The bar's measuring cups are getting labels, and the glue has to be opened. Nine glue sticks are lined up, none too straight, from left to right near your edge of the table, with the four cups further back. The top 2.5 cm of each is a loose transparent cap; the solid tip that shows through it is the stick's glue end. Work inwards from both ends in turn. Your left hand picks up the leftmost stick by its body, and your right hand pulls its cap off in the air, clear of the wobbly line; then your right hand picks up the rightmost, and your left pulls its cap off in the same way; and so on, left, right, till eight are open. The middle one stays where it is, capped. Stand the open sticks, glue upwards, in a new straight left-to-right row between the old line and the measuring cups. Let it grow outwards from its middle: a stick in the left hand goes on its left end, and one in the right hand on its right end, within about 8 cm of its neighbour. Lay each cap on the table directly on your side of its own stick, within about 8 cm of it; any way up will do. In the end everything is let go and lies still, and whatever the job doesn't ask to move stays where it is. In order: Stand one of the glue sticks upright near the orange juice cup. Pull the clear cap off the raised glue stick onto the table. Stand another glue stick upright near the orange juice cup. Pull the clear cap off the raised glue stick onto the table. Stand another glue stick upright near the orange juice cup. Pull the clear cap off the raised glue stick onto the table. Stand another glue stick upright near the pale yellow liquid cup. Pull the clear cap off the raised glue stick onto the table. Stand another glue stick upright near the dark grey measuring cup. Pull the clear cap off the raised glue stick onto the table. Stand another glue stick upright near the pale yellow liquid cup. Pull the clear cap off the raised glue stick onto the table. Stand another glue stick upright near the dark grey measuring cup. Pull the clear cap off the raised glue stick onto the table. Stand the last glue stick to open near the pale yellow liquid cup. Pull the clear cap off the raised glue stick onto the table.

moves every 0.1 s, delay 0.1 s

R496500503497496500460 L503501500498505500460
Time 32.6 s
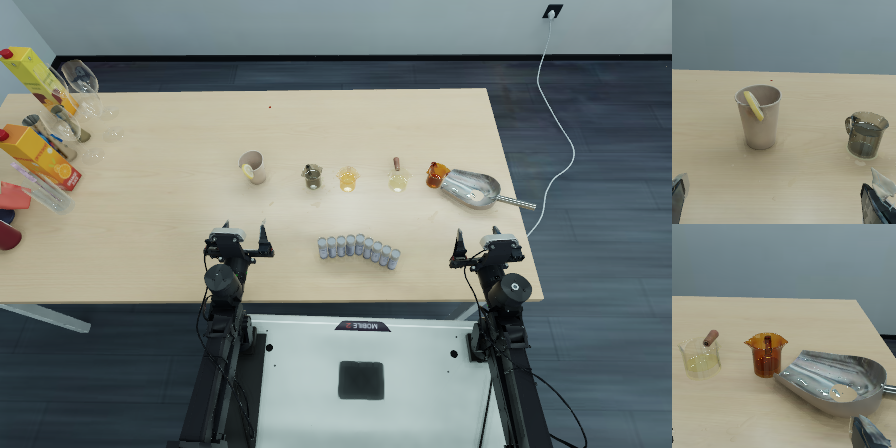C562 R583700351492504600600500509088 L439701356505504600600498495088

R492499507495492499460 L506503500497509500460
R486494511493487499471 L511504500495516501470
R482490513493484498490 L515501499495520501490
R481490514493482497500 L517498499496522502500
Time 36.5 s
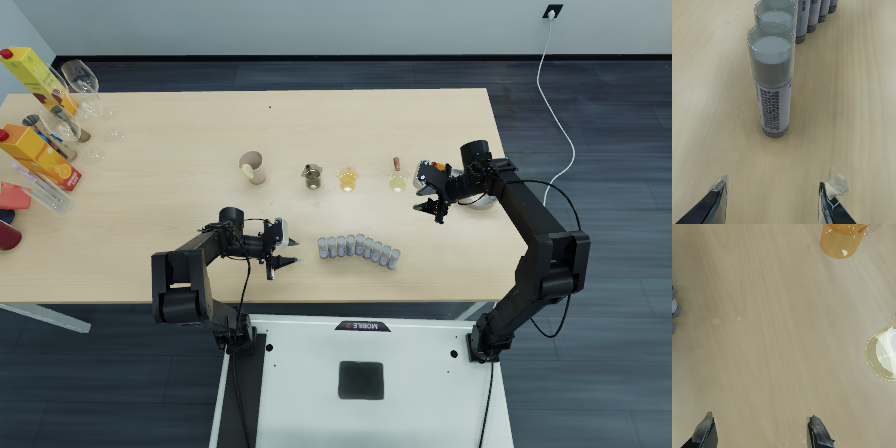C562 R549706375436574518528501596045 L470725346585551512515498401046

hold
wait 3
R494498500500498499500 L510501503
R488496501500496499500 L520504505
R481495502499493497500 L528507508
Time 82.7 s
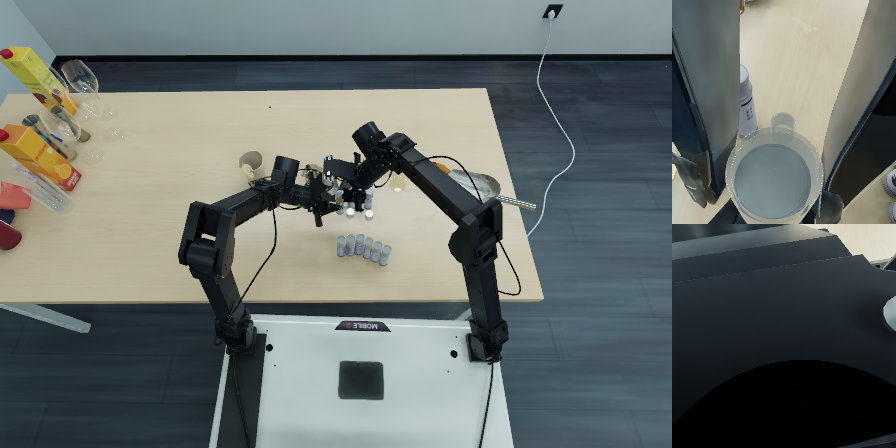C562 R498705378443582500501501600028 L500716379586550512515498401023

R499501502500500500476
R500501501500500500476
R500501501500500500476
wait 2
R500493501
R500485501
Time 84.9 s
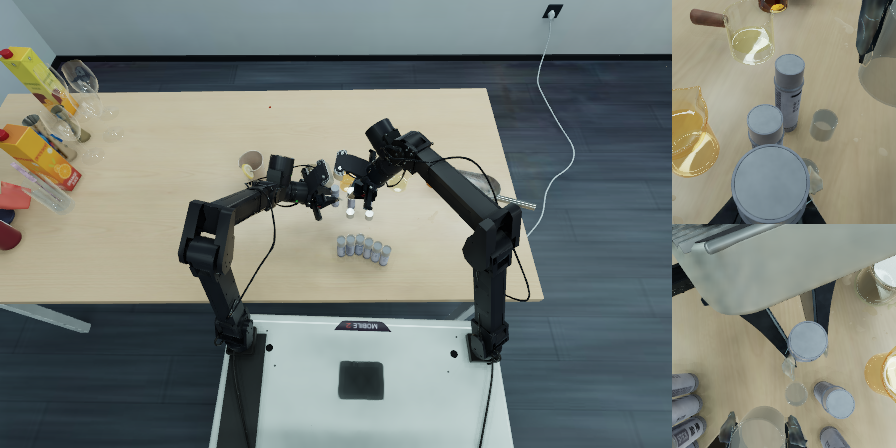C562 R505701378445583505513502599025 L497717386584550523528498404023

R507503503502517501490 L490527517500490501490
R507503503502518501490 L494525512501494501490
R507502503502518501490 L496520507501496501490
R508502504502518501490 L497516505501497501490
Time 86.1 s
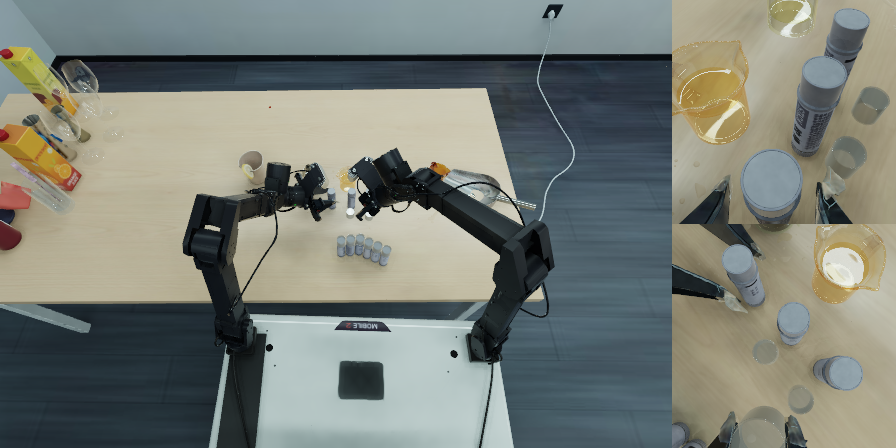C562 R516708377460584538570501572025 L492724391580550533540498408043

R503499503502507501490 L478476491498502504500
R491504503502507501490 L474484488497503506500
R478508503502508501490 L469488486496505509500
R472512502501508501490 L467490485496506510500
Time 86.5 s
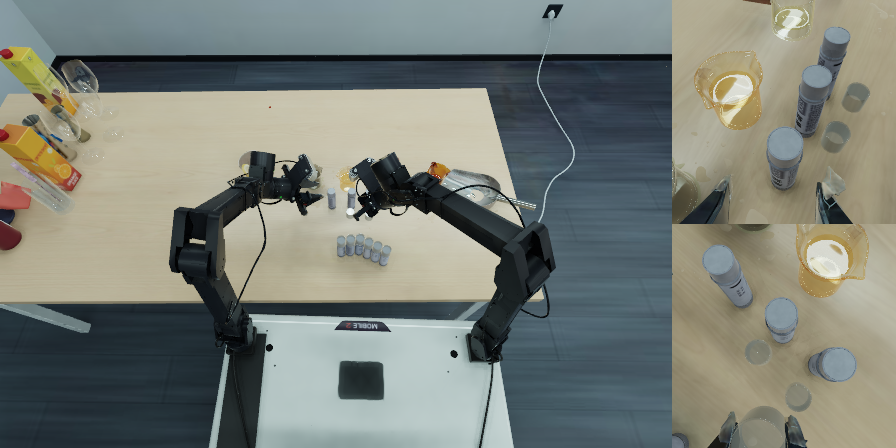C562 R514710377464583542576500565025 L483714388578555530537498407043

R471513504501509500490 L468491484496506510500
R469513506502510501490 L469493483496506510500
R466515505502510501490 L469492484496506510500
R479509504502507501490 L480497489497504508500
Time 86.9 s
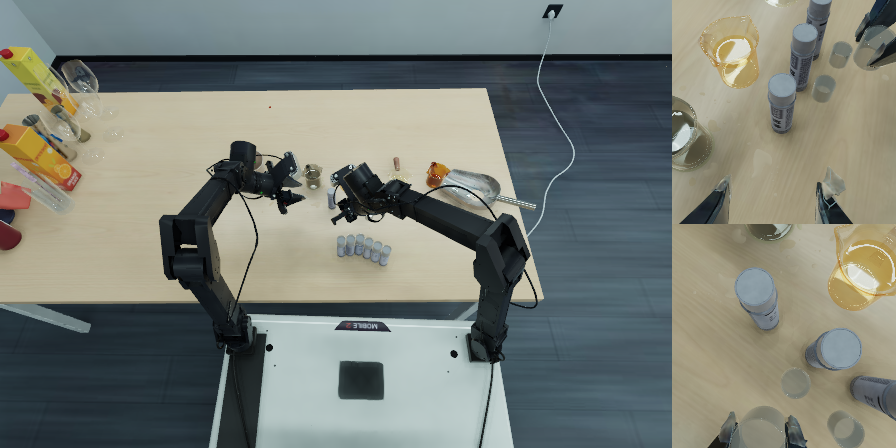C562 R504715377468584544581500559025 L473709385574563524532498405043

R482511506502507501490 L481499490497503507500
R478516508502508500490 L478498489497504508500
R480518508502508500490 L477497491498503508500
R487523506502504500490 L480500491497503508500
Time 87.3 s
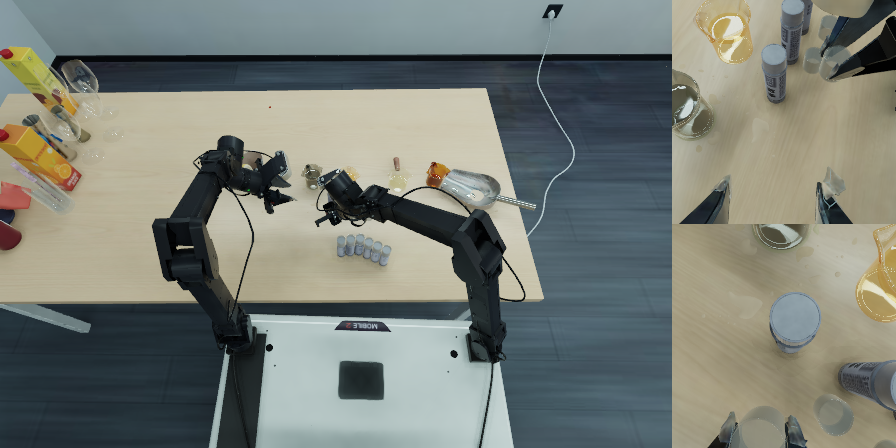C562 R494723378472584547586500552025 L464705381570569519527499404043

R493525512503503501490 L483501491497503507500
R497527513503502501490 L488502494498502505500
R500525510 L493504497498501503500
R500516508 L496505499
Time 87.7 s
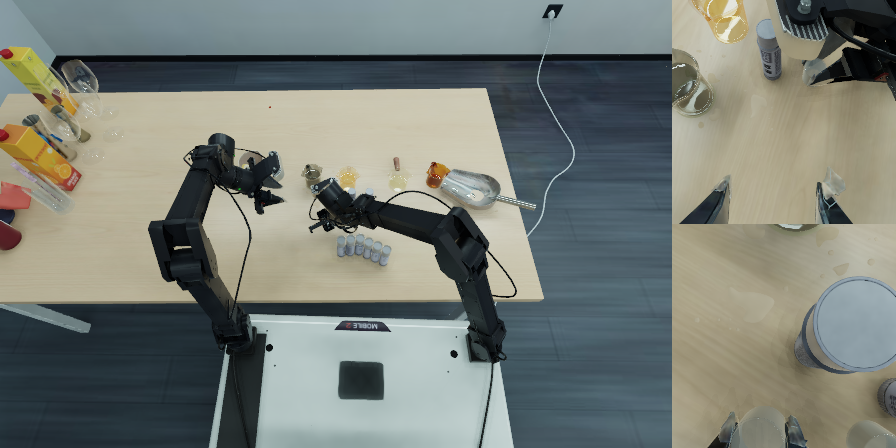C562 R491733379473584548587500550025 L459704379567573516524499403043

R500511507 L496505499
R500505504 L497505499
R500502503 L497504499
R501500503501501500514 L497504499
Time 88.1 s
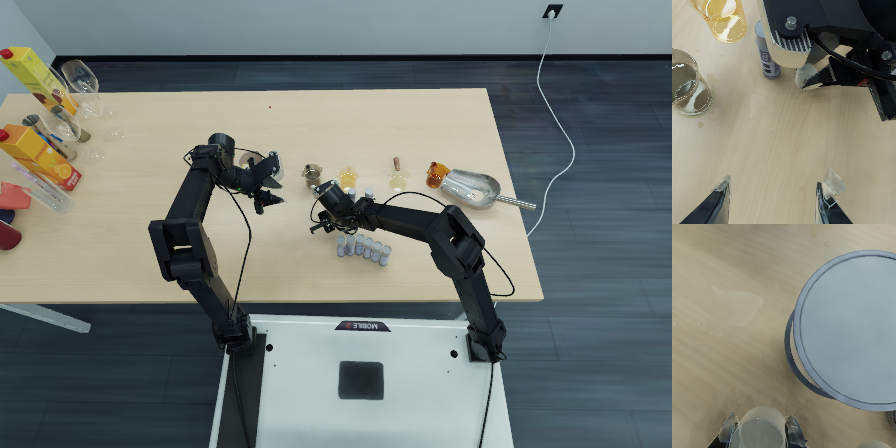C562 R491737381473583548587500549025 L459704379567573516524499403043

R501500503501501499513 L497504499
R501500503501500499511 L497505499
R501500503 L497505499
R502500503 L497504499
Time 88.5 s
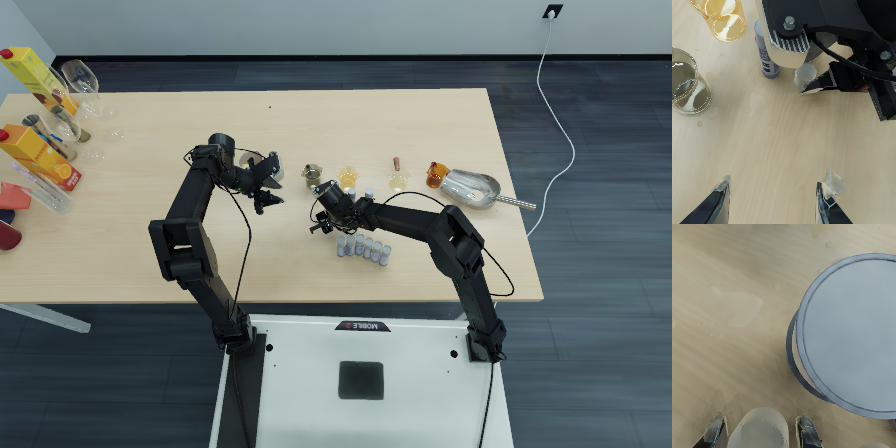C562 R491737381473583548587500549036 L459704379567573516524499403043

R502500503 L498504499
R501486501 L498504499
R501472499 L498504499
R502460497 L498504499
R502454496 L498504499
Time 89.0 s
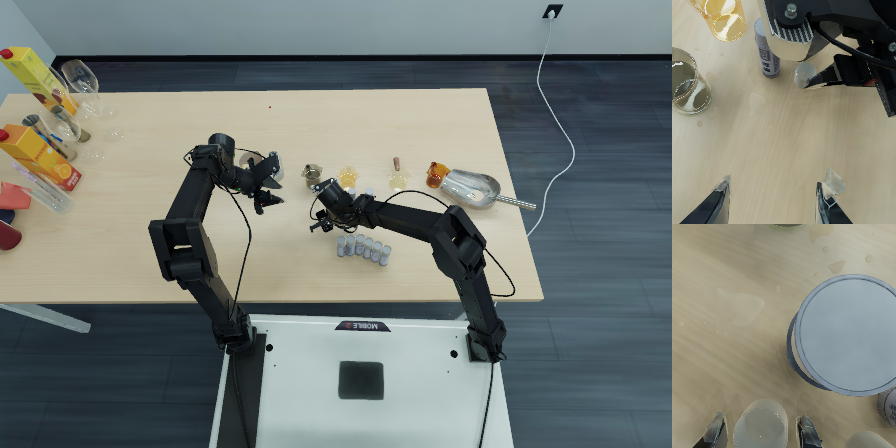C562 R492734380474584547587499549036 L459704379567573515524499403043

R504457495502500500500 L498503499
R505472497 L499502499
R514479491503497501500
R523481485505493502500
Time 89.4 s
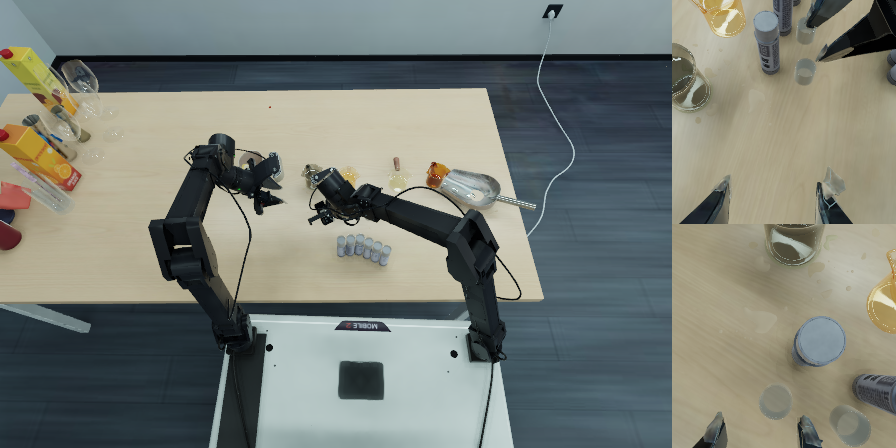C562 R492719378472583548586500550036 L459705379566574515524499403043

R524476483507490504500
R523480484508489506509
R527489482508488506509
R528494481508487505505
